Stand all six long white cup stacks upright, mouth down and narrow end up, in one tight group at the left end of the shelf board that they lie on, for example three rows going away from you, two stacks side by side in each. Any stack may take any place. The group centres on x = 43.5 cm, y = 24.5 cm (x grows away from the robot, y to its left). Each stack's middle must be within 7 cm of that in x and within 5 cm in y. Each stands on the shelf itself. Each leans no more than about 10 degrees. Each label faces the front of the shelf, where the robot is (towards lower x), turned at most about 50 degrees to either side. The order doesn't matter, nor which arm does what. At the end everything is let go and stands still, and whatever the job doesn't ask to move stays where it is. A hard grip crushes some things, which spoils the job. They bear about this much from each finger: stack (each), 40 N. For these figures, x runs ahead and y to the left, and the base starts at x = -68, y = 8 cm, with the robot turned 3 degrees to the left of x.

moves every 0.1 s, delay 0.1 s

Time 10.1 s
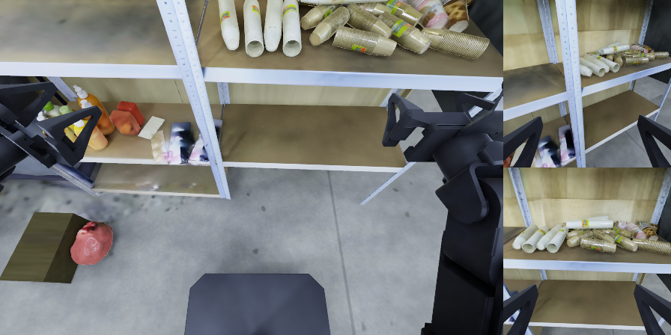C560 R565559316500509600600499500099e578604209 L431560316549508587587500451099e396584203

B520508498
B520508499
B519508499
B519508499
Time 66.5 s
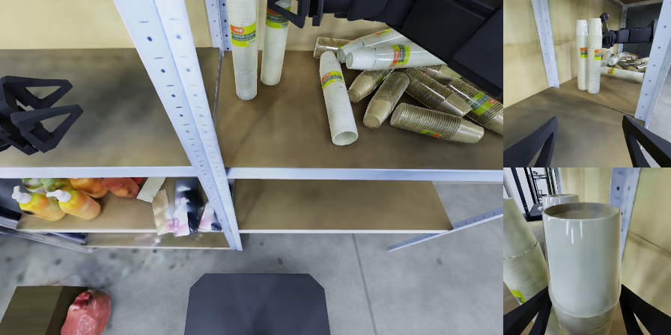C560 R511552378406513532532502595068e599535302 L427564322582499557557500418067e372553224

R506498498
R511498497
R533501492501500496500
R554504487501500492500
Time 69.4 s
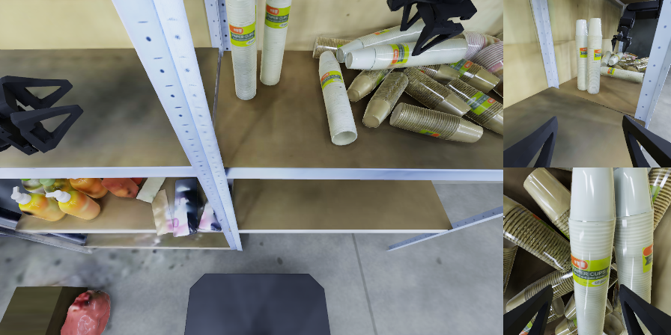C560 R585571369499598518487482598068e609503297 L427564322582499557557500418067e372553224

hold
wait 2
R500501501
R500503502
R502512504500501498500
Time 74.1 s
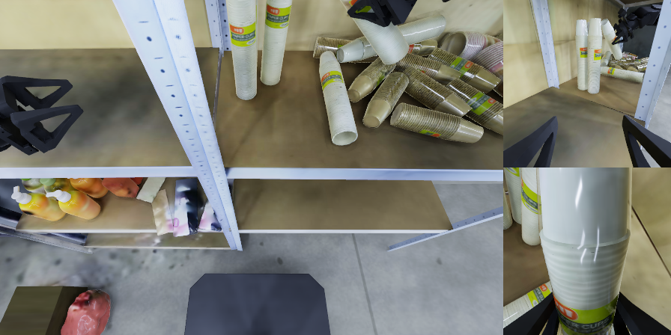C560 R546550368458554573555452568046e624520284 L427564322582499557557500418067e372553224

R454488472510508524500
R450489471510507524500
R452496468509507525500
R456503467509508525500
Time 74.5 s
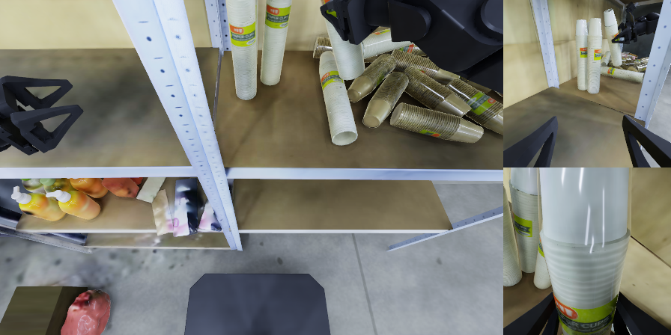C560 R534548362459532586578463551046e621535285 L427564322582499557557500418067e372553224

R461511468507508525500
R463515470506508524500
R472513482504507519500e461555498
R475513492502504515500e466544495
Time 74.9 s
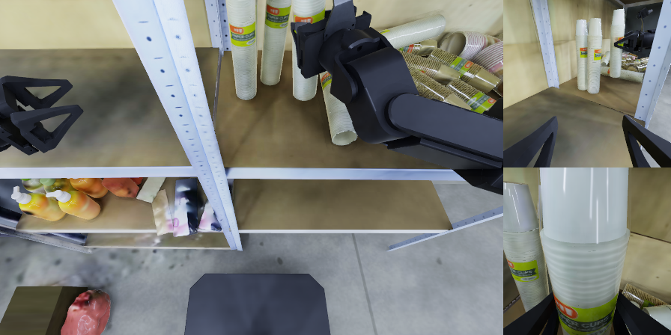C560 R519555351466508594593489534046e606558288 L427564322582499557557500418067e372553224

R491502503503504510500
R499499509502503504500
R504492507502502501500
R504494504
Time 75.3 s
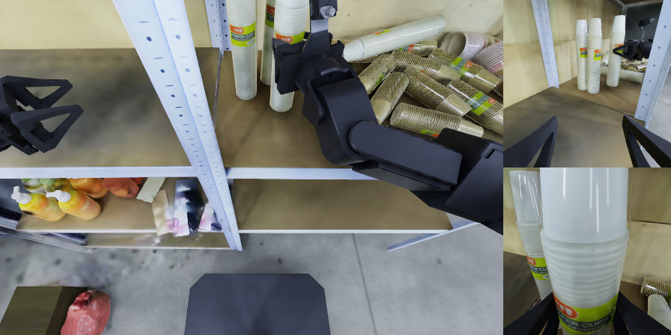C560 R516558352469504595595496531046e599568287 L427564322582499557557500418067e372553224

R501492502
R501492502
R501492502
R501492502
R501492502
R501493501
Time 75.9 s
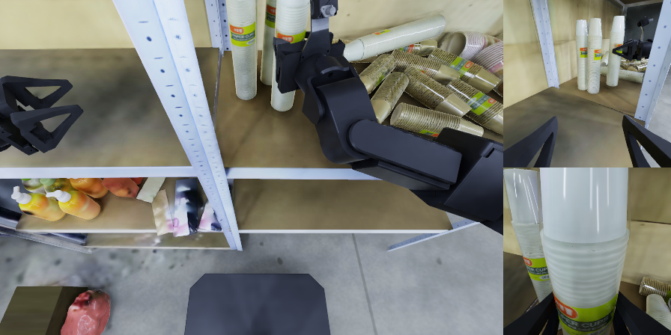C560 R516557352470504595595496531046e599568287 L427564322582499557557500418067e372553224

R500495500
R500498500
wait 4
R499499502
R498499505500501501500
R495501515501503501500
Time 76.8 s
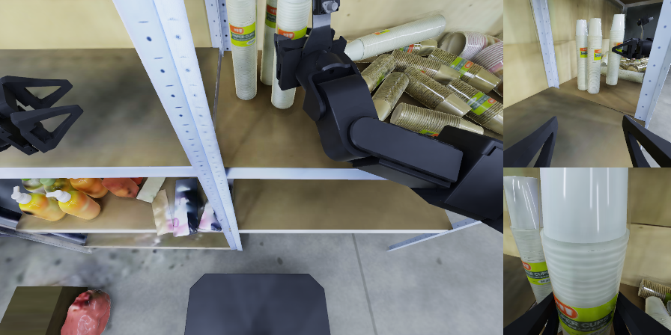C560 R516556353470503595595496530046e598568287 L427564322582499557557500418067e372553224

R491503522501503501500
R491507525
R494507524500503500500
R498509516
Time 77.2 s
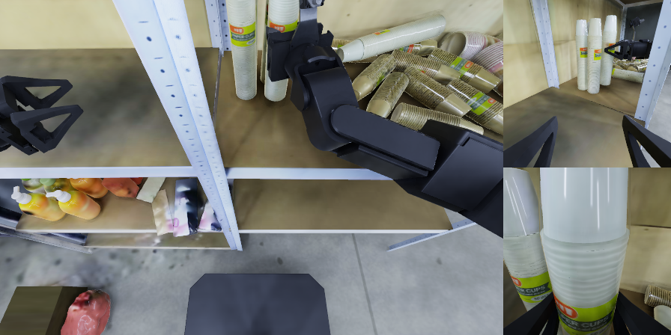C560 R513558361473501596596497527046e594568290 L427564322582499557557500418067e372553224

R499509507
R501508502
R500508500
R501507500
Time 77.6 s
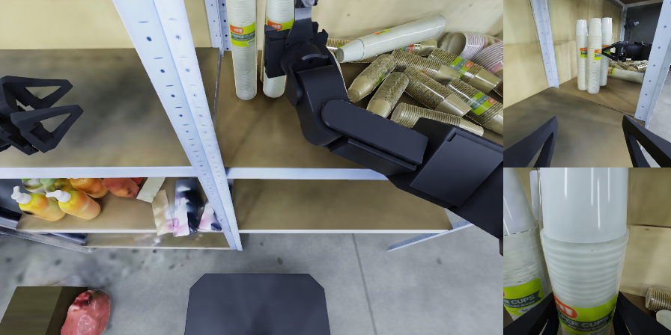C560 R513558363474500597597497526046e592569290 L427564322582499557557500418067e372553224

R500506499
R500505499
R500505499
R500505499
R500505499
R500504499
hold
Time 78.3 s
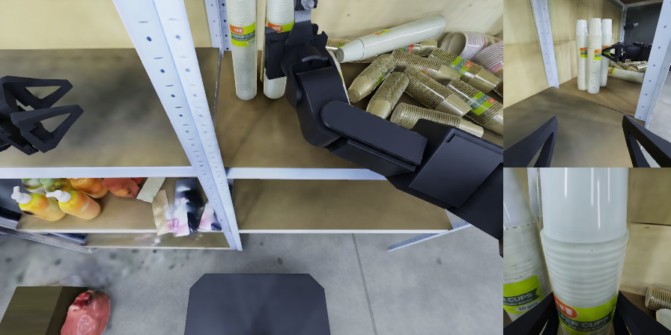C560 R513560363474501597597497526046e592569290 L427564322582499557557500418067e372553224

hold
hold
R500500500500500500523
R500501500500500500523
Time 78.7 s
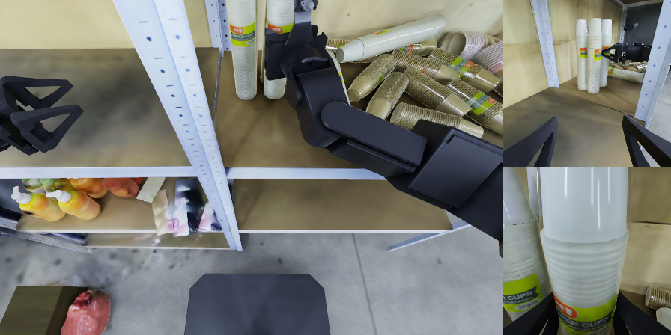C560 R513560363474500597597497526052e592569290 L427564322582499557557500418067e372553224

R500501500499500499516
R500502500
R501500494
R503499489
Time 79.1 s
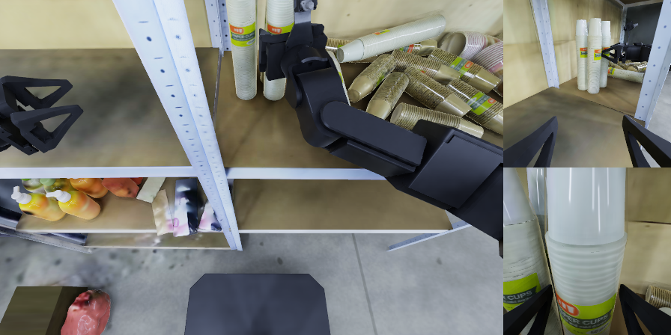C560 R513560363475501597597497525068e594569289 L427564322582499557557500418067e372553224

R512498472498496496500
R522499457494492493500
R537496470489486488500
R540493487485482485500
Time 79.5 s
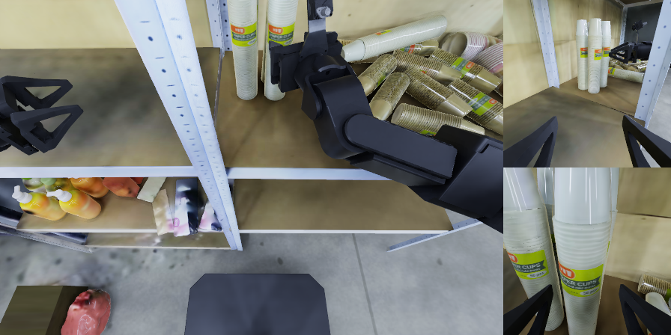C560 R518564351463517591592493539068e605562285 L427564322582499557557500418067e372553224

R550483507488485482500
R552474517491486483500e549441482
R548484518490486481500e535449484
R552493522489489480500
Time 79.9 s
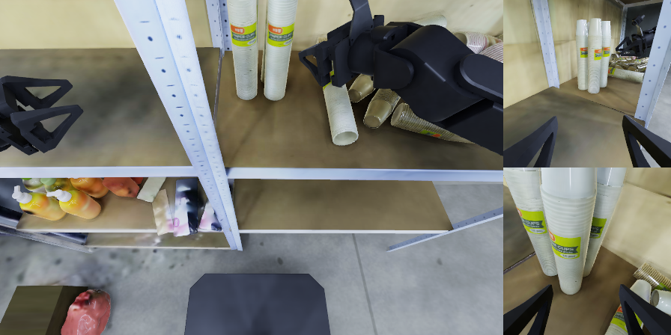C560 R533562351447546571574483566068e624543279 L427564322582499557557500418067e372553224

R553494525491490478500
R552495526492489477500
R551500525492489476500
R551501527493490475500
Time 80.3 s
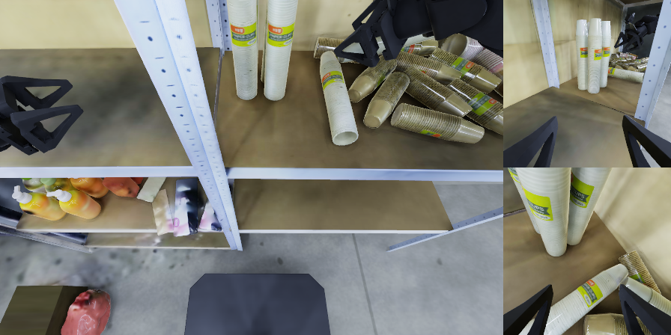C560 R548562357451570551548473583068e627528279 L427564322582499557557500418067e372553224

R549500529494491475500
R543501529494490475500
R538501531496489473500
R538501532497489472500
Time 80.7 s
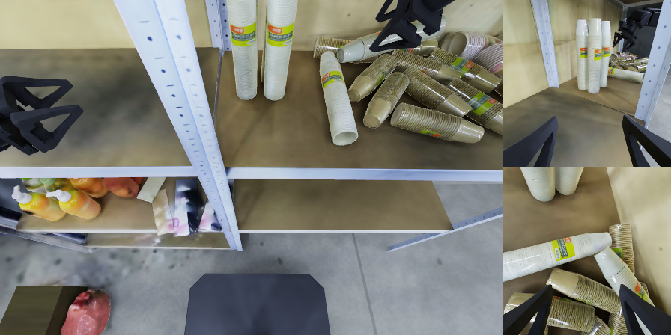C560 R563563364468587538523468592068e623519285 L427564322582499557557500418067e372553224

R536501533497490473500e467481530
R534501533498490473500e463483530
R527501531499492477500
R522496529500493479500
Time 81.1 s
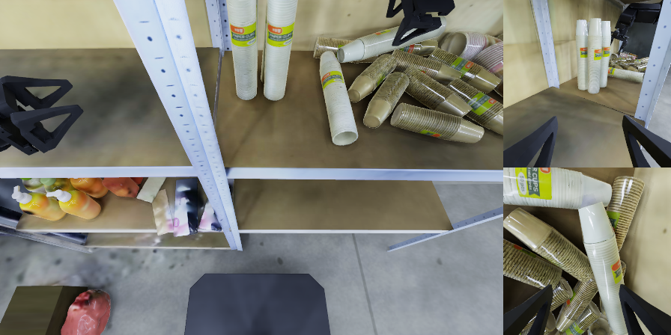C560 R578567377502595531489469594068e609512298 L427564322582499557557500418067e372553224

R519498525500493481500
R514502521499494483500
R511504516499495486500e469479514
R511505513499496488500e471481511
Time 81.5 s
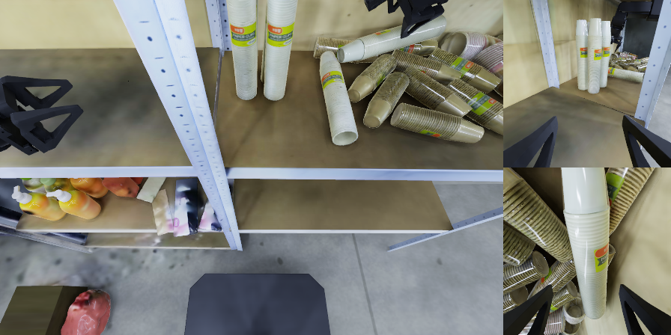C560 R583571385519593531473475593068e597507305 L427564322582499557557500418067e372553224

R513501509500498490500
R509499505500500495500
R505497503
R505495503
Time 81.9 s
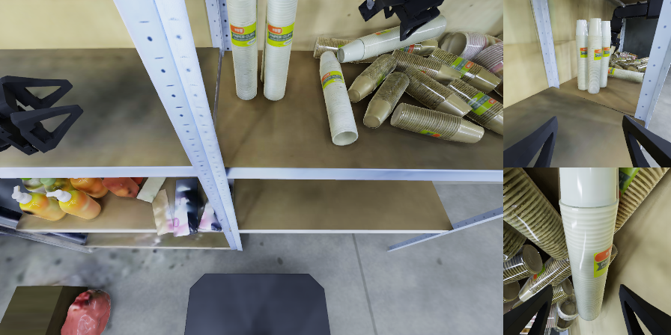C560 R585573386525592530469478593068e591505307 L427564322582499557557500418067e372553224

R503494503
R502493503
R502493502
R502493502
R501494502
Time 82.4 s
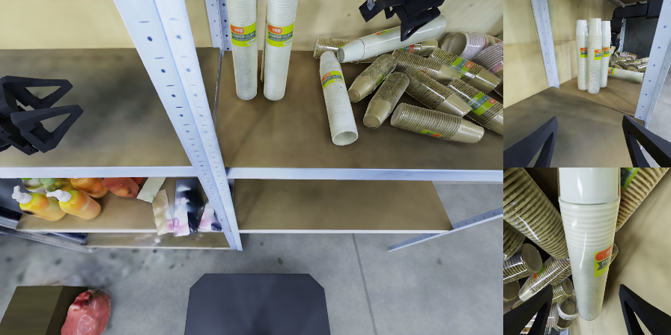C560 R586573387525592530469478593068e591504307 L427564322582499557557500418067e372553224

R501496501
hold
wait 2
R500501501
R501503502
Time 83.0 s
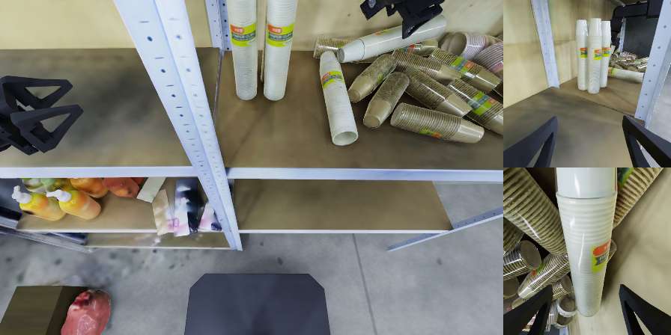C560 R586572387526591531469477592068e590504307 L427564322582499557557500418067e372553224

R501512504
R502520506499500499500
R504527506
R505533504
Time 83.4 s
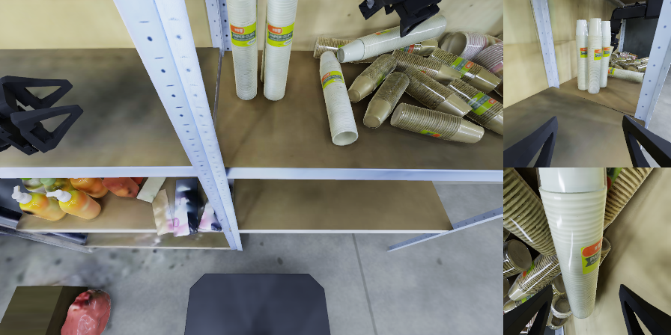C560 R586573391526591534467476591068e588504308 L427564322582499557557500418067e372553224

R506531501
R507524500
R505513500
R503509499
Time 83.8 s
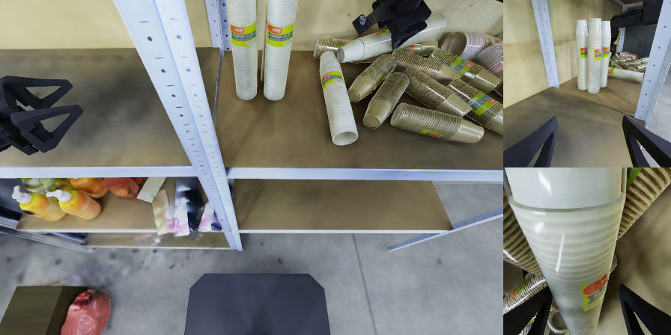C560 R588582392527591532468477592068e583509311 L427564322582499557557500418067e372553224

R502508498
R501507498
R501508497
R501507497
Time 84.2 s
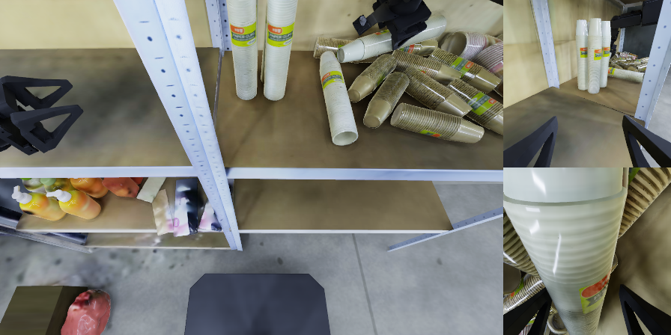C560 R588582393527591532468477592068e582509311 L427564322582499557557500418067e372553224

R500507497
R500505498
R500502499
hold
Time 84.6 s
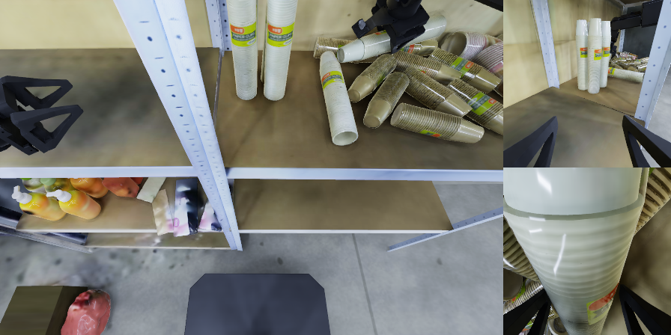C560 R588584392527591531468478592068e582510311 L427564322582499557557500418067e372553224

hold
R500500500500499500492
R500499500500499500492
R501499499500500500485
R501499499500500500485
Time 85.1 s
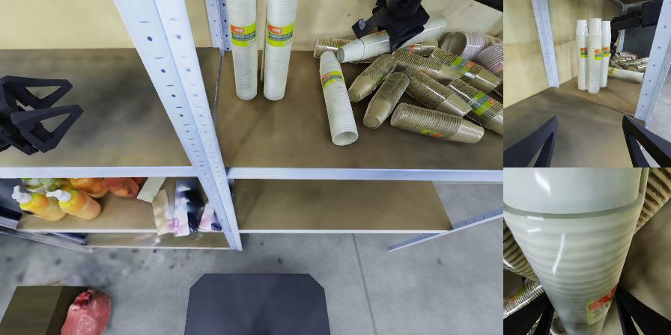C560 R588584392527591532468477592055e582510311 L427564322582499557557500418067e372553224

R499499500500500500485
R499499500500500500491
R500499500500500500493
R500499500500500500493
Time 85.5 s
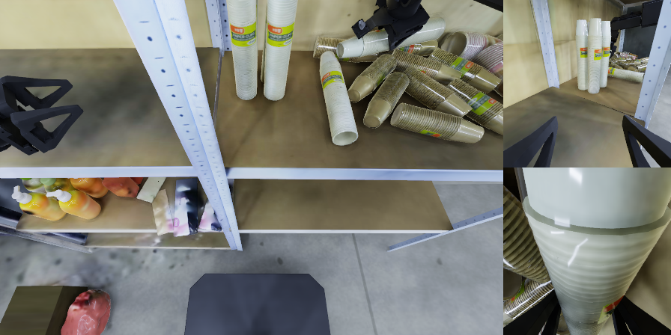C560 R588584392527591532468478592047e583510311 L427564322582499557557500418067e372553224

R499499500500500500493
R499494498
R500489496
R495476493503501506490
R494466488505504510490
R489459489509505514490
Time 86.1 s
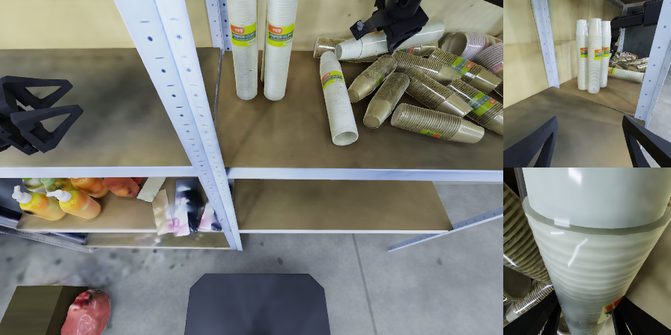C560 R586581387524592531472476593047e591510308 L427564322582499557557500418067e372553224

R481460491512505517490
R472467487514505520490
R469474483514506521490
R468482476513507521504
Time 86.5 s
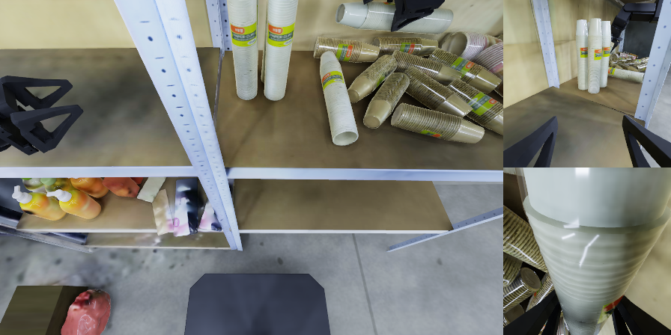C560 R578567385507589545489456589047e607512299 L427564322582499557557500418067e372553224

R466478476514507522500
R462474473514506523490
R462475471513507522490
R462478468512508521490
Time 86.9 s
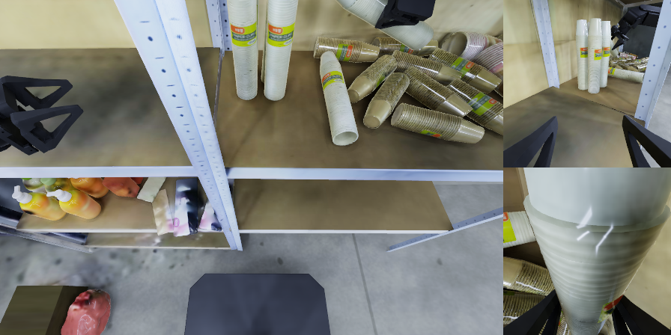C560 R565559375487576563523440577047e621524288 L427564322582499557557500418067e372553224

R461479466511508522504
R462480464510508522500
R463481463510509522490
R463484461509509522504
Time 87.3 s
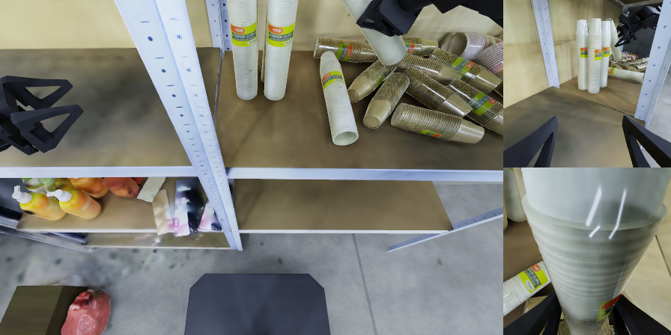C560 R551553364478561576555443561045e624536281 L427564322582499557557500418067e372553224

R461486459508509522500
R458491457508509523500
R456493454507508524500e471554501
R460504451504508524500e466559496
